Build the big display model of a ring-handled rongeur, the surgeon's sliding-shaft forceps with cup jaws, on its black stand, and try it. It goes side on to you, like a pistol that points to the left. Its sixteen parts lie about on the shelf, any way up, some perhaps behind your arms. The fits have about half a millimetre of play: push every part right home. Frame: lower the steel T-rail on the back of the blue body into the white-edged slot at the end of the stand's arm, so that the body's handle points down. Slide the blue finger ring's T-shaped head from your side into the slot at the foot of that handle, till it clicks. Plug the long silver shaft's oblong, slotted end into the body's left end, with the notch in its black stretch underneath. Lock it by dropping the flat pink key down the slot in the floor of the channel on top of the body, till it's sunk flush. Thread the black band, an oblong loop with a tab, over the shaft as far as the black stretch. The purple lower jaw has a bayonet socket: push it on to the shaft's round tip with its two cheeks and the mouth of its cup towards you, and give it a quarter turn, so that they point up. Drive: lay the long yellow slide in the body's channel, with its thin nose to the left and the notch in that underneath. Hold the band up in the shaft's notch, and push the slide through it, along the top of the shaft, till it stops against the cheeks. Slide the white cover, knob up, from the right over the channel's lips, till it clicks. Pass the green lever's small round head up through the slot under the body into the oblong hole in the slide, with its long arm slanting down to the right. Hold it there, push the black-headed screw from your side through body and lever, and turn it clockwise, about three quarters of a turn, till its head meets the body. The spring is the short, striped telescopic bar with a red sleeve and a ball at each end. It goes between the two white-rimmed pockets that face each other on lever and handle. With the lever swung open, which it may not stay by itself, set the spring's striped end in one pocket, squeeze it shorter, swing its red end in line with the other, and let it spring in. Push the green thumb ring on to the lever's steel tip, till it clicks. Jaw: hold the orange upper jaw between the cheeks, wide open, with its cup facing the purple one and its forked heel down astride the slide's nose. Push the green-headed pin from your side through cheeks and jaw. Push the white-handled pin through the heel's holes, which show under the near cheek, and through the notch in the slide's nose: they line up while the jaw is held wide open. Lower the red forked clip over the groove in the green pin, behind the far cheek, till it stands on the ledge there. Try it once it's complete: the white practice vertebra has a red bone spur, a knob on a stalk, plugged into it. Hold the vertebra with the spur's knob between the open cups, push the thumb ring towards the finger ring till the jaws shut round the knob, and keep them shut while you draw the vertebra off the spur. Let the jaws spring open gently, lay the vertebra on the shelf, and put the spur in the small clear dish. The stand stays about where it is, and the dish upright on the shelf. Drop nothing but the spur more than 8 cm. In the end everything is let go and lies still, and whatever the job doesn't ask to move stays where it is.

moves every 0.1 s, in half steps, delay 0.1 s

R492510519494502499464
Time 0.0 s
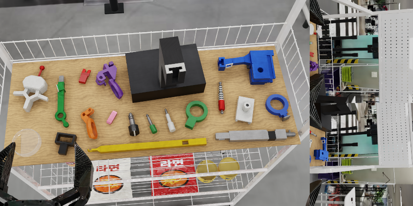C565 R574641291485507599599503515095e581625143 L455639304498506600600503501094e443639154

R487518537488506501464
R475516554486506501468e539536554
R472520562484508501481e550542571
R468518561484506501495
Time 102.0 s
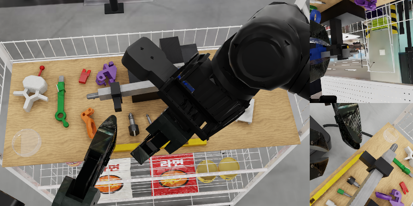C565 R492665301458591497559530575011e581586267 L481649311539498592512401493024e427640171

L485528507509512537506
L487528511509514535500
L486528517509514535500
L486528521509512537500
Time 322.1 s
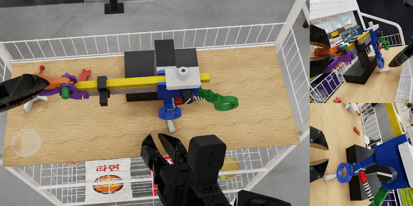C565 R500678314468554578594526521018e599614249 L453636323575535556453588508013e391602211

R531520511502498480500
R529522509502498482500
R527522508501496484500
R524518506501498486500
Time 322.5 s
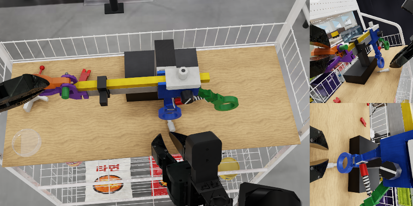C565 R505682316473557578596513524018e600611251 L453636323575535556453588508013e391602211

R520512506503498488500
R516510503503498490500
R516512503501498490500
R516512505501500490500
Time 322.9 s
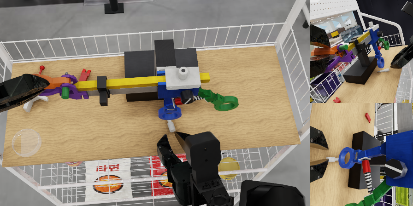C565 R508684316475558578596507526018e600610251 L453636323575535556453588508013e391602211

R516512505501500490500
R510508501501498494500
R506504501
R504502500
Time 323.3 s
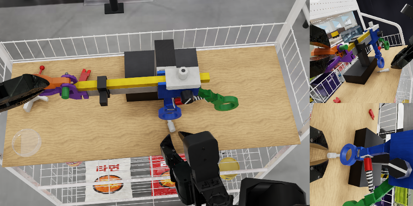C565 R510686317478558578596501527018e600609252 L453636323575535556453588508012e391602211

R504502500
R504502500
R504502500
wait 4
R499508510
R496516518
R492516519
R493514511
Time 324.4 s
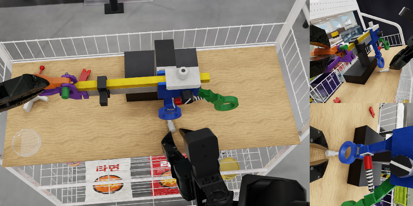C565 R510688320478558578596500527018e599610252 L453636323575535556453588508012e391602211

R493510511
R493510509
R493508509
R495510510
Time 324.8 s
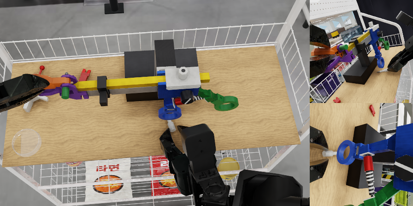C565 R510690322478558578596500527018e597610253 L453636323575535556453588508012e391602211

R493510507
R494506503498500500482
R494502499498500500482
R496498500500500500488
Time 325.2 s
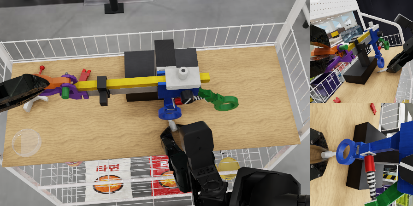C565 R510691324478559578596500527013e596611253 L453636323575535556453588508012e391602211

R496500498500500500489
R496500498500500500489
R496500500
hold
hold
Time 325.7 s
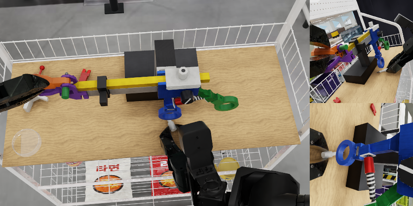C565 R509691324478559578596500527012e596611253 L453636323575535556453588508012e391602211

hold
R504494478
R508490459
R497488438497502508490
R488484429497502516490
R489490447497500514490
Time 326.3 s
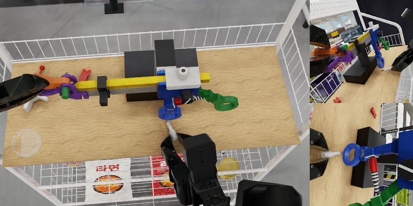C565 R509688316477558578597503526012e598612251 L453636323575535556453588508012e391602211

R483486470496504520490
R469472483497506532490
R459464482496506540490e513530467
R465466485494506540490e511532467
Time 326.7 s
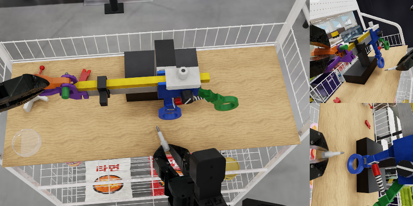C565 R504684309469555578595521523012e601615247 L453636323575535556453588508012e391602211

R465466485494508540490
R465466487495508538490
R459468484494506540490
R459464486494506540490
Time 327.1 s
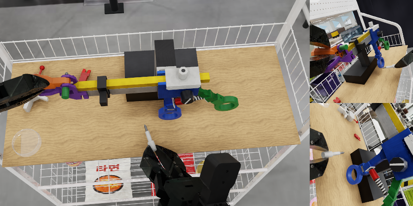C565 R496677307458547578586547518012e601620242 L453636323575535556453588508012e391602211

R461466485495506538490
R459464484494506540490
R459466484494506540490e481538464
R461466487494506540490e479538462
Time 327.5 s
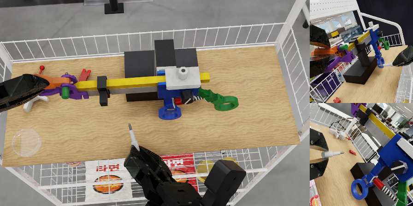C565 R488669304450537578571570513012e598626237 L453636323575535556453588508012e391602211

R463466491492508539490
R462464493493508538490
R456458496495508538490
R454458500495508538490
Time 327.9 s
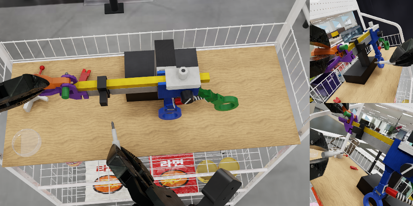C565 R479661302445525580549587507012e592633231 L453636323575535556453588508012e391602211

R449452508493508538490
R447448513491510537490
R444444519493510538490e432524476
R444448519493508534490e432520476
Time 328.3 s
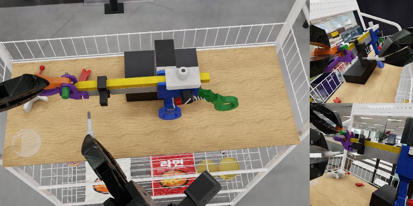C565 R468651304444514582524597500012e581637228 L453636323575535556453588508012e391602211

R460462519492508525490
R471470515494506520490
R487486509497504510490
R498496504
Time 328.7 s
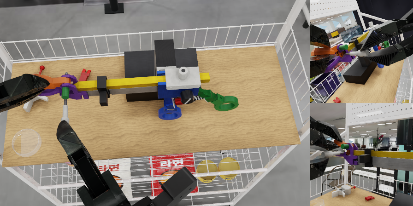C565 R460643306445509583508600495012e571640225 L453636323575535556453588508012e391602211

R504502502
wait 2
L500500500500500504490
L502498500499500508490
R501500506 L502498500499500508490
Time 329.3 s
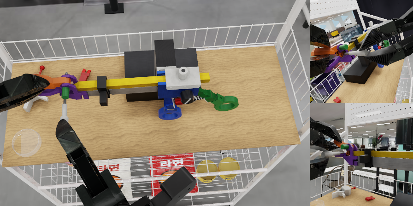C565 R460643307446509584507600494012e570640225 L453636323575536556452587508012e391601211

R501500512498498496490
R499502516499498494490 L500500500500500504490
R503498516499500494490 L500500500499500506490
R501500508
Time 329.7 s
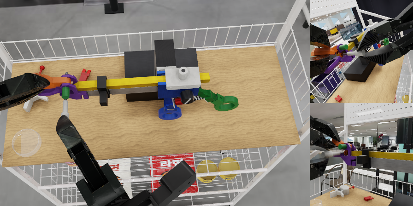C565 R460644309446511583510599493012e570639226 L453636323573539556449586508012e390601211

R500496502e503494514
Re503494510
R496498498
hold
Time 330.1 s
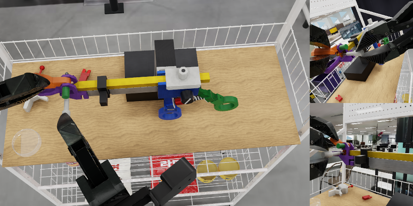C565 R460644310446512584511599493012e570638228 L453636323573539556448585508012e390601211

hold
hold
R498498502500496500490
hold
R503496508
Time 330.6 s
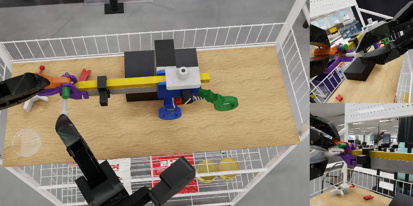C565 R460644309445512583511599493012e571638228 L453636323573540556448585508012e390600211

R501496510
R503498514
R503500516
R503498512
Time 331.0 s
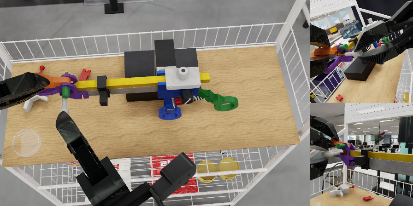C565 R460643311445512582511599493012e571638229 L453636323573540556448585508012e390600211

R501498506e505494510
Re505496508
hold
hold
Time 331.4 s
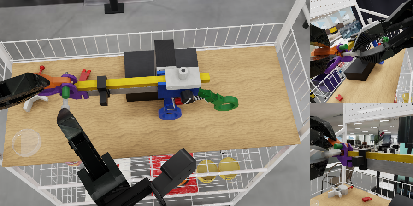C565 R460643312445512582511599493012e571637231 L453636323573540556448585508012e390600211

hold
R500500502500500498490
R500500504501500494490
R499500506501500492490
R499500506501500490490
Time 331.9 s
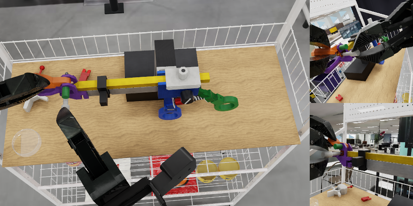C565 R460643312445513582513599493012e571636232 L453636323573540556448585508012e390600211

R500500504501500490490
R500500504501500490490
R500500504501500490490
R500500504503500488490
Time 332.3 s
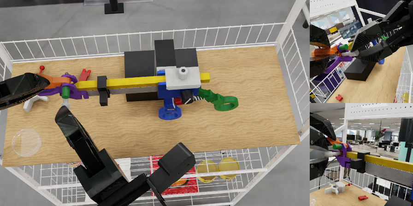C565 R460643313446517582520598493012e571635234 L453636323573540556448585508012e390600211

R500500504503500488490
R500498504501500490490
R500498504501500490490
R500498504501500490490
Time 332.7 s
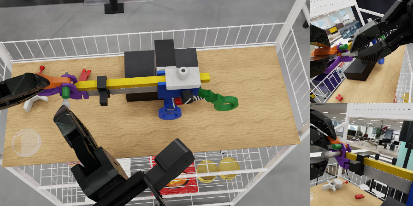C565 R460644314447520583528596494012e570633237 L453636323573540556448585508012e390600211

R499498506501500490490e496484522
R499500506501500490490e496484522
R499498506501500490490
R499500506501500490490
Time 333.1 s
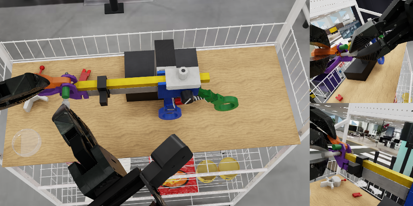C565 R460644314448523582534594495012e570631240 L453636323573540556448585508012e390600211

R500500504501502494490
R500500504
hold
hold
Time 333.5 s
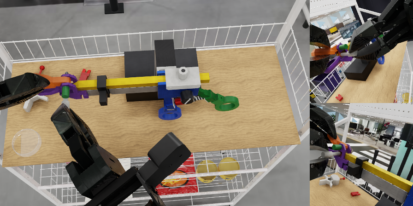C565 R460644314450525583537593495012e570630241 L453636323573540556447585508012e390600211

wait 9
R502500502500500500514 L500498500500500500514
R502500502500500500509 L500498500500500500508
R502500502500500500507 L500498500500500500507
hold
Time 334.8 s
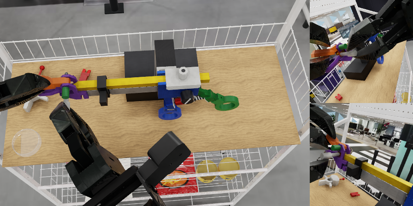C565 R460643315450525583537593495019e570630241 L453636322573540555447585508019e390600211

hold
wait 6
R509494485500500500507 L485492489
R519490468500500500507 L468482475
R522490458500500500505 L463488469493492491500
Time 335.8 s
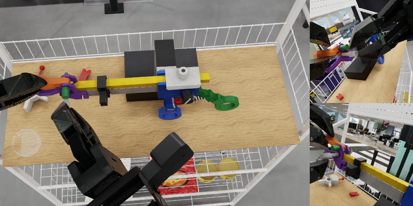C565 R461642313450524583537593495022e571630241 L451635321573540556447585508020e389599209

R520492456 L469496469483484484500
R512496473 L480516476477480484506
R503502488 L489520487476478482506
R500502496 L497524488476478480500
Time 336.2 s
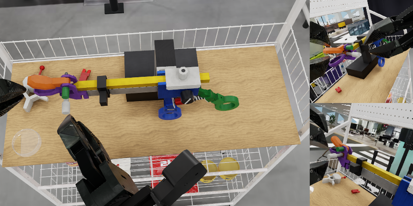C565 R465641307450524583537593495025e574631240 L445634317570539560457590492022e385595201

R500502498 L495526488476476480500
R500504498 L497526486474476482500
L497524486474478482500
L497522488476478480500
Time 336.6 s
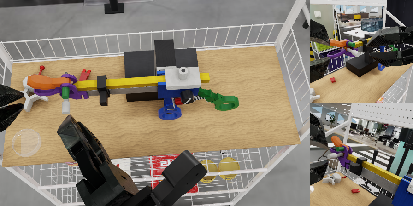C565 R465641307450524583537593495025e574631240 L443637316564540565474591469025e384592196

L495524488476478480500
L497524486476478480500
L497524486476476482500
L499524486474476482500
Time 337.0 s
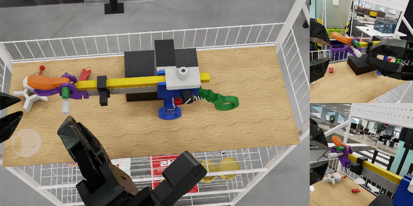C565 R465641307450524583537593495025e574631240 L442640314560542568492588453025e382588193

L501522486476478480500
L499522486476478480500
L497522488476478480500
L499520488476478480500
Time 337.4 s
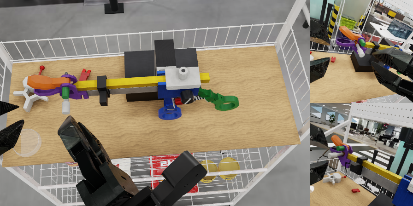C565 R465641307450525583537593495025e574631240 L440645312553547571517576437025e381584191

L497522488476476480500
L497520488476476480500
L497520488476478480500
L497518490476478480500
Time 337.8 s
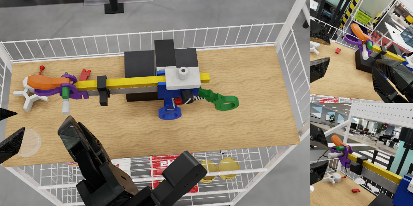C565 R465641307450525583537593495025e574631240 L439649310548552570539559429025e381581190

L495516492478476482500
L495516493478476482500
L497514492478476480500
L497512494478476480500
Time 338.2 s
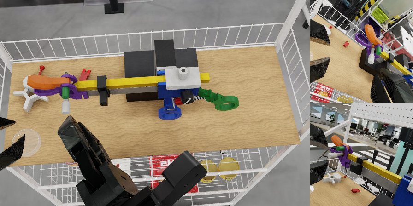C565 R465641307450525583537593495025e574631240 L438653308544558569559539429025e381580190

L497514494478476480500
L494512495478476480500
L494514495478476480500
L494512499478476482500
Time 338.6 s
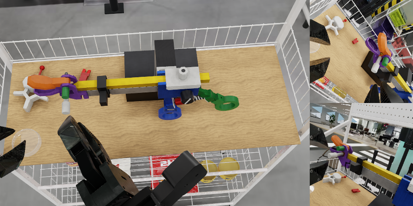C565 R465641307450524583537593495025e574631240 L437657306541564565575516436025e381582191

L492514499478476482500
L508522525481478482500
L522534548483480484500
L522524542489486489500
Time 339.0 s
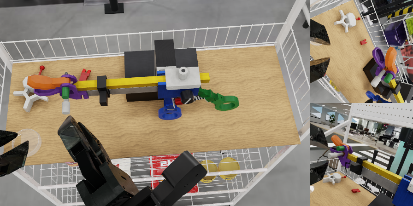C565 R465641307450524583537593495025e574631240 L438662307540569561585496448025e383590194

L520516546496494496500e531564537
L525522552e538566546
L539526558
L519516536
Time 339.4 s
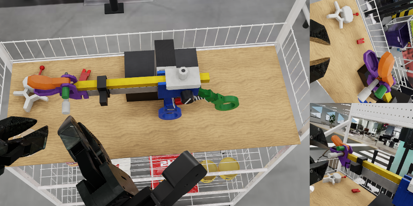C565 R465641307450524583537593495025e574631240 L444666317540569560587492451025e390605203

L521518536
L524526550
L535530555
L513532559
